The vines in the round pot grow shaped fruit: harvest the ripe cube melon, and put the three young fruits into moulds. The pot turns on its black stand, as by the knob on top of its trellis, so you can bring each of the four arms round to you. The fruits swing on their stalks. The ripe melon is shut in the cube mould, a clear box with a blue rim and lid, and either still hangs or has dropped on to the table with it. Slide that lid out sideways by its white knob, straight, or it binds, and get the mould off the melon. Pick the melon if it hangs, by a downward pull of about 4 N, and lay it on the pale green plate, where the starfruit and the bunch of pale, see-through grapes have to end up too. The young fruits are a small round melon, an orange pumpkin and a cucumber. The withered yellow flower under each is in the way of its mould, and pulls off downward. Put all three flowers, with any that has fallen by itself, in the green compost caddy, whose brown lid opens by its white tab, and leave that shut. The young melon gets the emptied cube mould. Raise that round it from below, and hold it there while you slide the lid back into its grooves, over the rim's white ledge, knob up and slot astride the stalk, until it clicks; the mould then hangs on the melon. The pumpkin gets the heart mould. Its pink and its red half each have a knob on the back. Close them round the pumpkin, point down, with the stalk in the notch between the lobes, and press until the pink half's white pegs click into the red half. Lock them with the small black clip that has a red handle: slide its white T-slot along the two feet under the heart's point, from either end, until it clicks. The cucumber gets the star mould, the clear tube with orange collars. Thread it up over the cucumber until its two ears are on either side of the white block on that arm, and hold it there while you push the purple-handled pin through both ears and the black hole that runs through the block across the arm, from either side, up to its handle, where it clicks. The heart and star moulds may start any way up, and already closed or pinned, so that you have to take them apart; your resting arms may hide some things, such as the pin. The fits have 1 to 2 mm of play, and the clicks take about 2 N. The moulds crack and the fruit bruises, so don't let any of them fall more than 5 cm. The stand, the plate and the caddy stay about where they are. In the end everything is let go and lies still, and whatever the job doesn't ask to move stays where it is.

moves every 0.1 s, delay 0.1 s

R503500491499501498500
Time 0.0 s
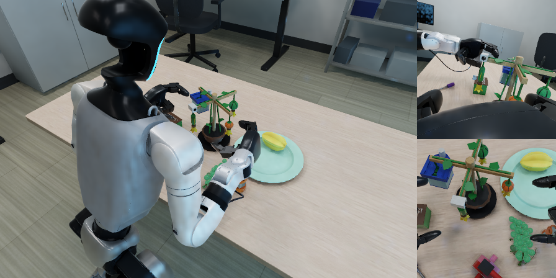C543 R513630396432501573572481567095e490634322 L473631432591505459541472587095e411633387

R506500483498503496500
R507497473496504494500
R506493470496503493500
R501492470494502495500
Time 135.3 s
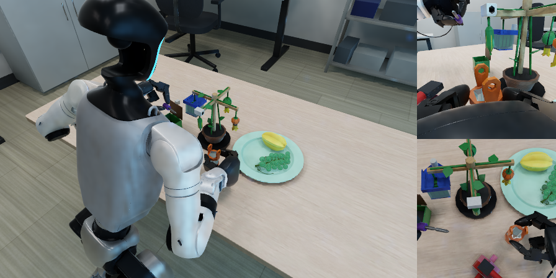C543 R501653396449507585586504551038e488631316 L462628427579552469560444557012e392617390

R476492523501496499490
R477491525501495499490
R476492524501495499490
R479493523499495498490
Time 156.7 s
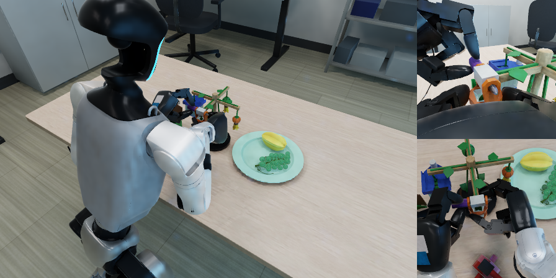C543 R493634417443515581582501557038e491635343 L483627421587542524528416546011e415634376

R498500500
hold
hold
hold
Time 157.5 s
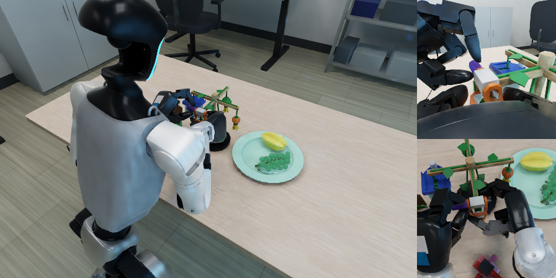C543 R492633418442514580581501559044e491635343 L484626420589542520529416545016e415634377

R501502499499500500509 L498502504500497501507
R501503499499500500507 L498503504500497501506
R501503499499500500506 L498503504500497501505
R501502499499501500505 L498503504499498501505
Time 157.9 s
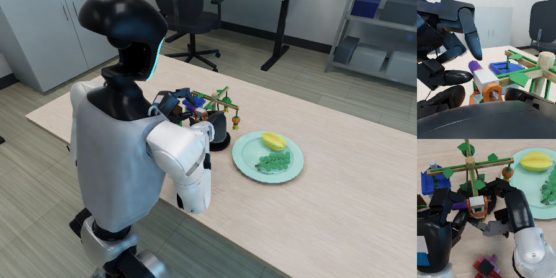C543 R492633418442514580581501558049e491635343 L484626419589541520529415545019e415634376

R501503498499501500505 L498503504499498502505
R501503498499501500505 L498503504499498502505
R500502499499500500505 L498503504499497501505
R500502499499500500505 L498503504500497501505
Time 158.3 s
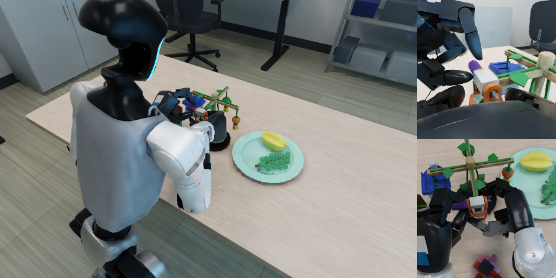C543 R492633418442514580581501558049e491635343 L484626419589541520529416545019e415634376

R500502499499500500505 L498503504500497501505
R501502499499500500505 L498503504
R501502499 L498504504
R501502499 L498504504
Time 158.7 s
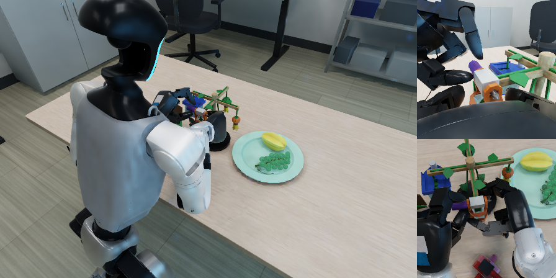C543 R492633418442514580581501559049e491635343 L484626420589541520529415545020e415634376

R501503499 L498504504
R501503498 L498504503
R501502499 L498504504
R501502499 L498503503
R501502499 L498503503
R501502498 L498503503
R501502499 L498503503
R501502499 L498503503
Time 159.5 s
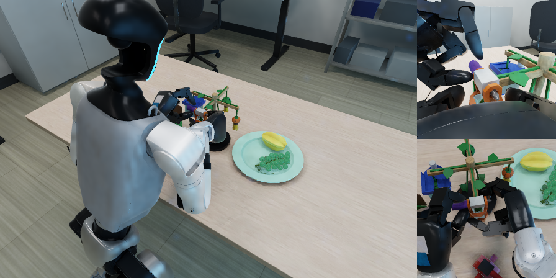C543 R492633418442514580581501559050e491635343 L484626420589541521528415545020e415634376

R501502499 L498503502
R501502499 L499502501
R501502499
R501502499
R501502499
R501502499
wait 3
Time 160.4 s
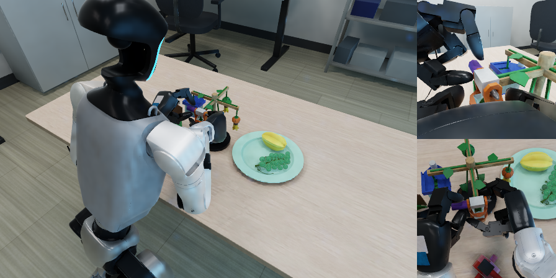C543 R492633418442515580581501559050e491635343 L483627420588542522529416546020e415634376

hold
R504500495 L495497500
R507500490 L491494499
R518499483499503498500 L483488502500501501500
R526500478498506496500 L478484505500503502500
R532502481498510493500 L481479517500506504495
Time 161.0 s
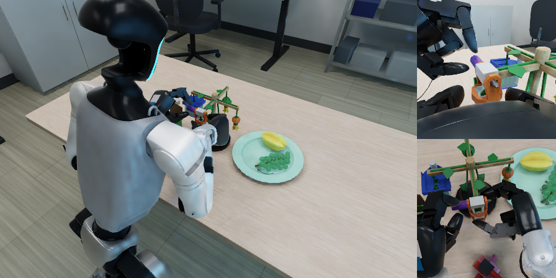C543 R495634414443516580582501558050e492635340 L480626420587544521531417547020e412633377

R534505485497512491500 L487475528500509505495
R527504491498511492500 L493478527500507505500
R532504489497513489500 L499480526501509507493
R535505487497514487500 L505480527503512509493
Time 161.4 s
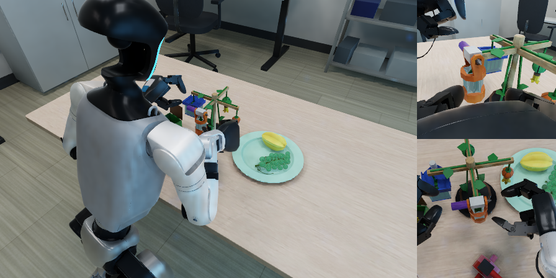C543 R503636409453523585587496549050e494635335 L476619428585551513542420543019e407631387

R540505484496516485500 L514485532505513511491
R539503483497516485500 L519495535504512512494
R529501488497512489500 L514501526502507509500
R528500487497511489500 L514506526501505509493
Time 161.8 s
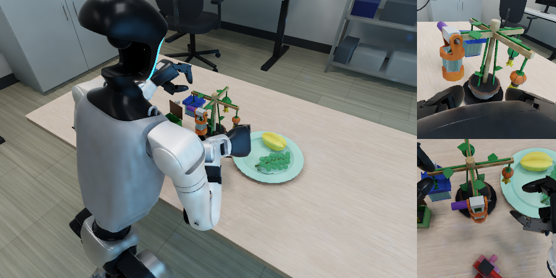C543 R514637404470533590592484537050e496634332 L482615437579561503558424531009e410628403

R531500484497512488500 L518508528501505509494
R527499486497511489500 L516505525502504507500
R527498485498511489500 L514506524501504508500
R526497485497511488500 L513503524501504508500
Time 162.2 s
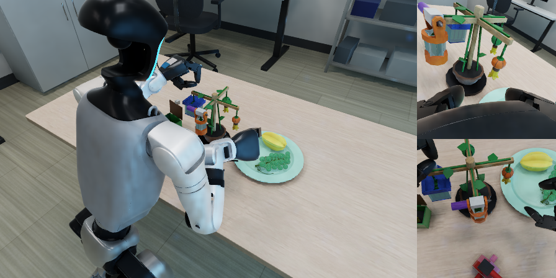C543 R522638400483538591593475528050e497634329 L488618445572569499567431526000e415625412

R526497484497511488500 L513500525502503507500
R518497490498507492500 L509504521501502505500
R511498494499504496500 L506505517501501503500
R507498496500503497500 L505503515501501502500
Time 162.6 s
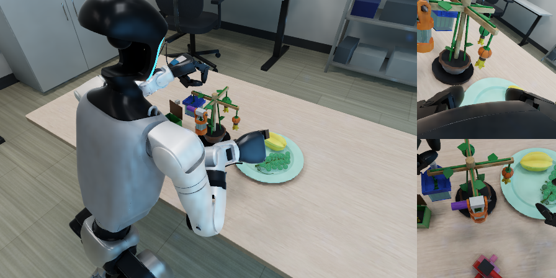C543 R527637397494541591592467522050e498633328 L492622451565576496575438522000e420622417

R506498496500503498500 L503499513
R506498496500503498500 L501497510
R506499497500502498500 L500497508502499498500
R506499497500502498500 L500496507502499497500
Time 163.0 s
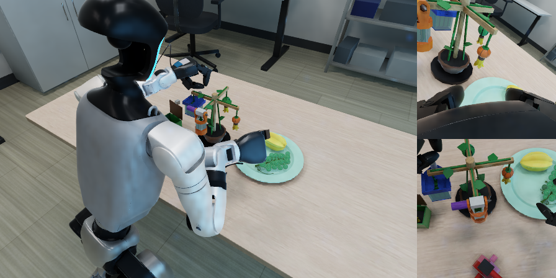C543 R528637397494541591592466521050e498633328 L493626453562578494578441521000e422621418

R505499497 L500497506502499497500
R505499496499503499500 L500497506502499497500
R505499496499503499500 L500496506502498497500
R505499497499503498500 L499493506502498497500
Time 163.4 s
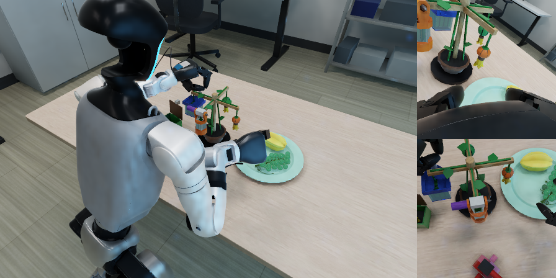C543 R528637397494541591592466521050e498633328 L493628453562578494577440521000e422621418

R505498498 L499491506502498497500
R505498498 L499490506501499498500
R504498498 L500489506501499497500
R504498498 L500489506501499497500
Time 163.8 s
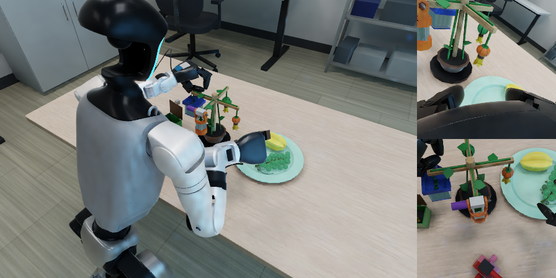C543 R528637397495542591592466521050e498633328 L493629453562578494578440521000e422621418

R504498498 L499489507502498497500
R504498498 L500488507502498497500
R505498498 L500488506502498497500
R504498498 L500488506502499497500
R505498498 L500488505502499497500
R504498498 L500489506502499497500
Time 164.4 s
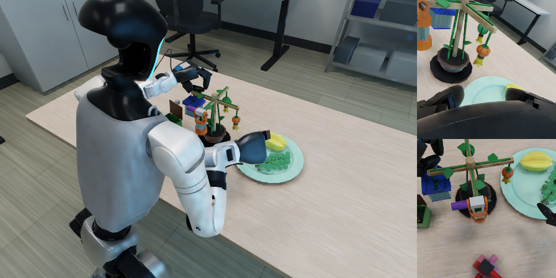C543 R528637397495542591592466521050e498633328 L493629453562578494578440521000e422621418

R504498498 L500489506501499497500
R504498498 L500489506501499497500
R505498498 L500488506502499497500
R505498498 L500488506502499497500
R504498498 L500488506502499497500
R504498498 L500488506502499497500
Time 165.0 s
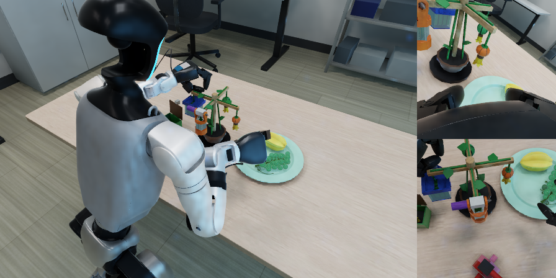C543 R528637396496542591592466520050e498633328 L493629453562579494578441521000e422621418

R504498498 L500488506502499497500
R504498499 L500488506502499497500
R504498499 L500488506502499497500
R504499498 L500488506501499497500
R504498498 L499490506501498497500
R504498498 L499493505
R504499498 L499494504
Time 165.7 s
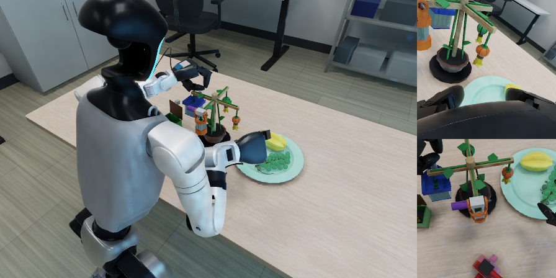C543 R528637397496542591592466520050e498633328 L493628453563578495577439520000e422621418

R504499498 L499495503
R504499498 L500495503
R504499498 L499495503
R504499498 L499495503
R503499499 L499495503
R502499499 L499495503
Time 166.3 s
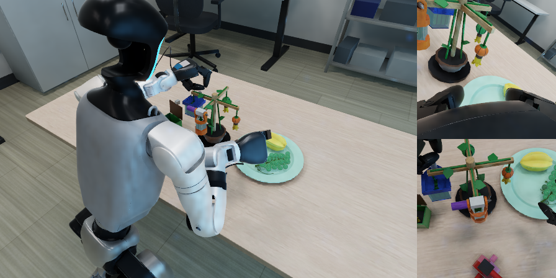C543 R529637396497542591592465520050e498633328 L493627454563578496577439521000e422621418

L500496503
L500496502
L500497501
L500498501
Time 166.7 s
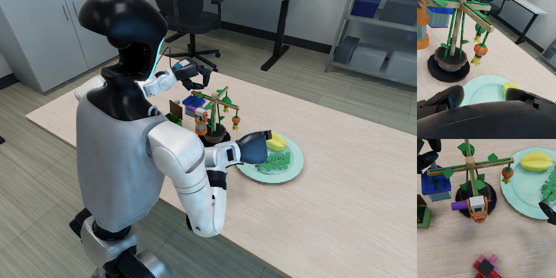C543 R529637396497542591592465519050e498633328 L493627454563577496576439521000e422621418

L500498501
L500498501
L500498501
L500501501
L500504501
L500508501
L500508500
L499508496
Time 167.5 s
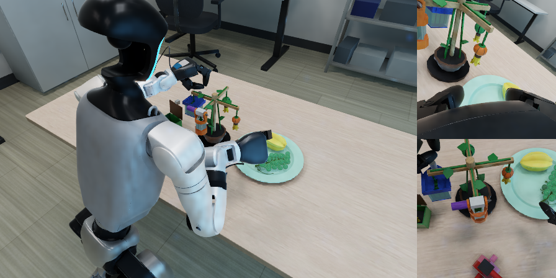C543 R529637396497542591592465519050e498633328 L493627455564576497575438521000e422621418

L498507494
L497507492
L498504493
L497503493
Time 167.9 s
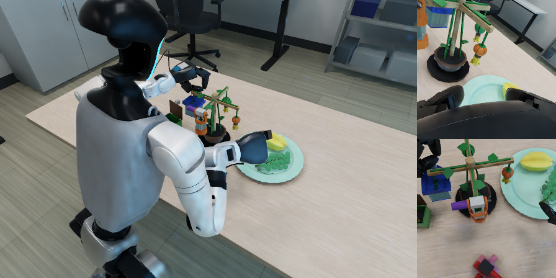C543 R529637396497542591592465519050e498633328 L492629453564577496576438522000e421622417

L496502493
L495502492
L495501492500499501500
L494501493
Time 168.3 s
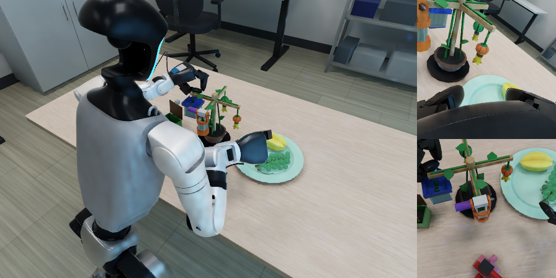C543 R529637396497542591592465519050e498633328 L491630451564577496575438522000e419623416

L495501495
L495501495
L495501494501499500500
L494501493
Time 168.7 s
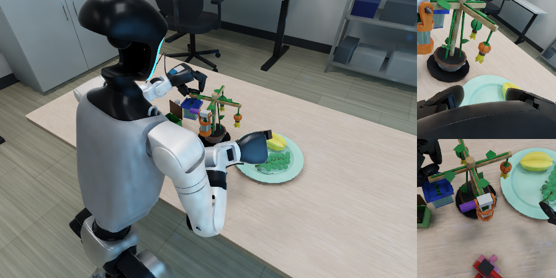C543 R529637396497542591592465519050e498633328 L489629449564577497575438523000e417623414

L494501493501498501500
L494501493
L495501495
L496501494
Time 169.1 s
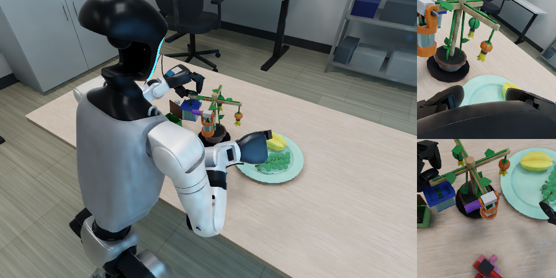C543 R529637396497542591592465519050e498633328 L487629447564577498575438523000e415624412

L496502493500499500500
L496502492
L496502492
L496501491
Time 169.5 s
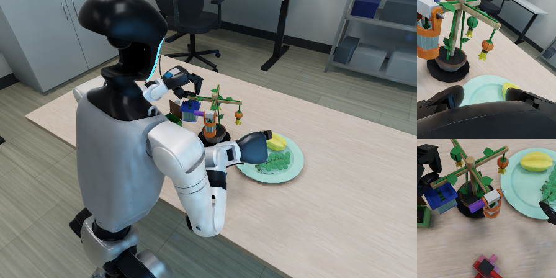C543 R529637396497542591592465519050e498633328 L486629445564577499575438524000e413625411

L497502493500499501500
L497502493
L497502492
L497502490
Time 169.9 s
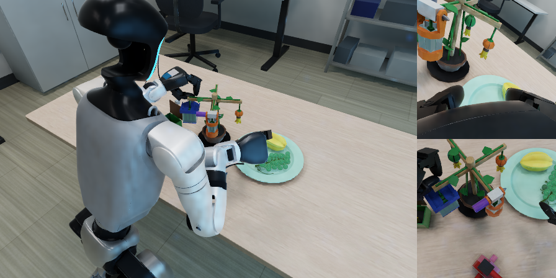C543 R529637396497542591592465519050e498633328 L485629443564577500574438525000e412625409

L497502490
L497502490
L498503492
L499503491
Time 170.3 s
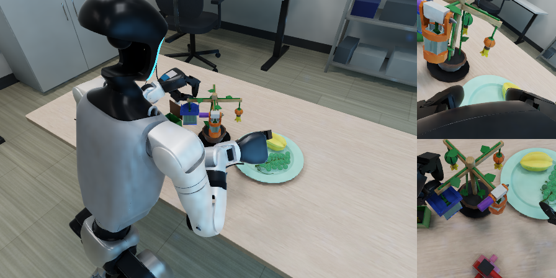C543 R529637396497542591592465519050e498633328 L484629440564577500574438525000e411625408

L500503490
L500504488
L500504488
L499504488
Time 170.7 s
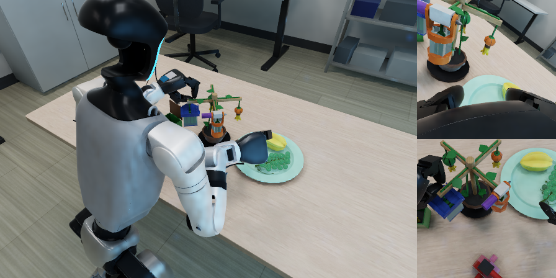C543 R529637396497542591592465519050e498633328 L484629438564577500574438525000e410626406

L499504490
L500504490
L501504490
L501504488
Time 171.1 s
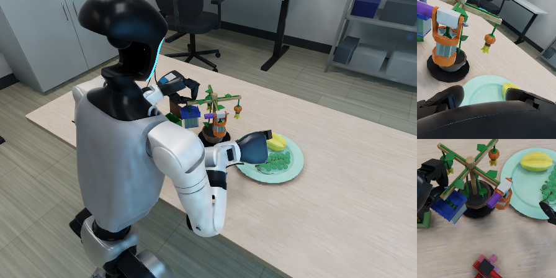C543 R529637396497542591592465519050e498633328 L484629436564577500574438525000e410627405

L501504487
L501504487
L500504490
L501504490
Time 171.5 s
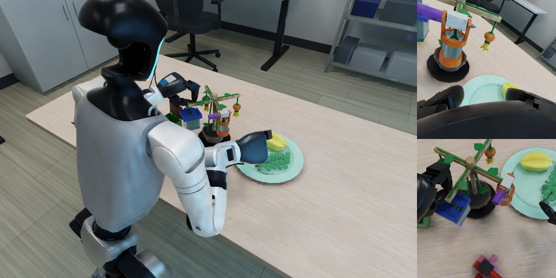C543 R529637396497542591592465519050e498633328 L484629433564577501574438525000e410627403

L502504489
L503504487499502501500
L503504487
L503504487
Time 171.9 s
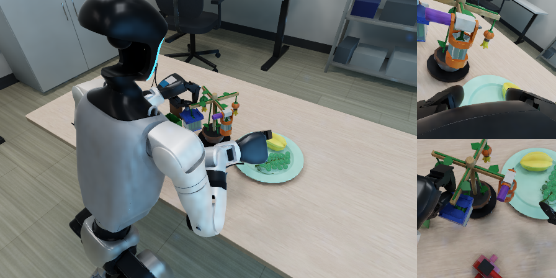C543 R529637396497542591592465519050e498633328 L485629431564577501574438525000e410628403

L502504489
L503504489499502501500
L503504488499503501500
L504504487499503501500
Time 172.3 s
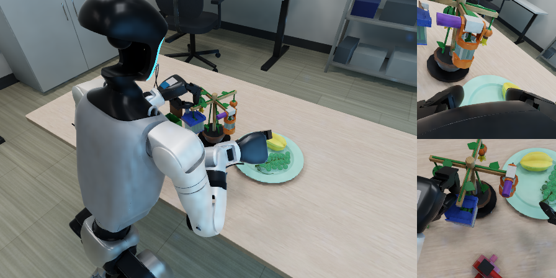C543 R529637396497542591592465519050e498633328 L486629429564576500574437524000e411629402

L505504487499503501500
L505504487499503501500
L504504489
L504504490
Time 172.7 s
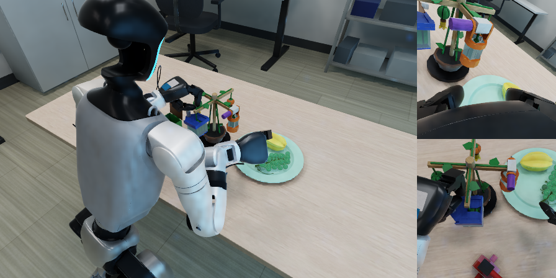C543 R529637396497542591592465519050e498633328 L487629426564576499575437523000e411629401

L505503489
L506503488499503501500
L506503488500503501500
L507503488500503501500
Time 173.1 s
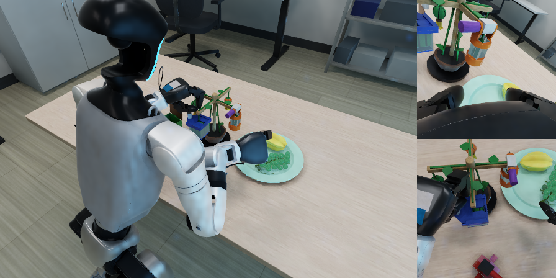C543 R529637396497542591592465519050e498633328 L488629424564577498575438522000e413630401

L505503489
L503504491
L501504494
L499502495
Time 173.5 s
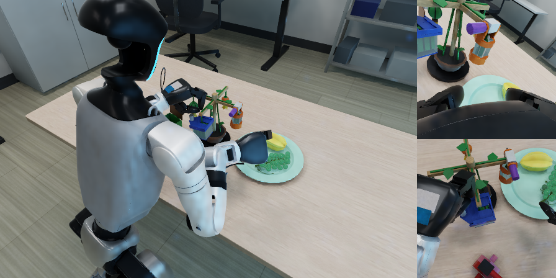C543 R529637396497542591592465519050e498633328 L490629423564577498575437521000e414631401

L496500497
L496500497
L497498498
L499496497
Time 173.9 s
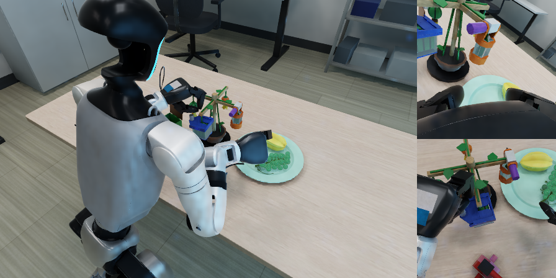C543 R529637396497542591592465519050e498633328 L489628423564577497576438520000e413630401

L499494497
L500494497
L500497497
L500500497
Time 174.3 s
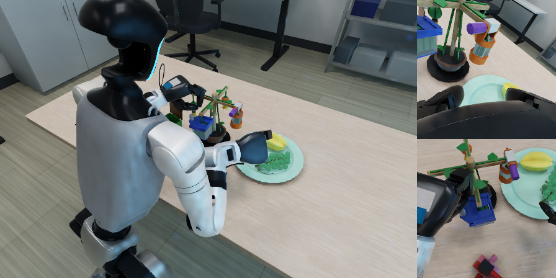C543 R529637396497542591592465519050e498633328 L489626423564577497576438520000e413630402

L500501497
L500501497
L500501497
L500501498
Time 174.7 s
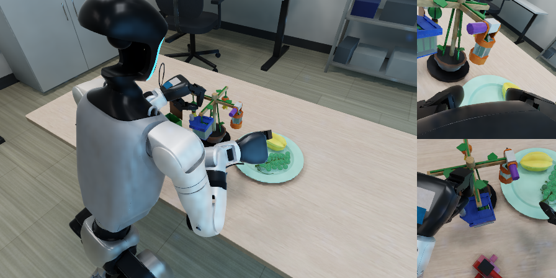C543 R529637396497542591592465519050e498633328 L489626423564577497576438521000e413630402

L500502498
L500502498
L500502498
L500502498
L500502498
L500502498
L500502498
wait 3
